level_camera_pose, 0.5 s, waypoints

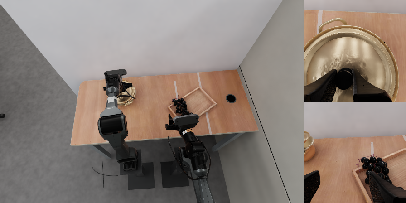R 110 837 349, -24 43 87, 97 14 20, 70. L -210 878 537, -6 93 35, 99 1 15, 23. Camera 995, -2 89 46, 100 2 0
R527709337476543587597514520070 L448719384494593535599501515023

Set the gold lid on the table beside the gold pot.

R510696349466571562586551489070 L402713382500593538600499503000
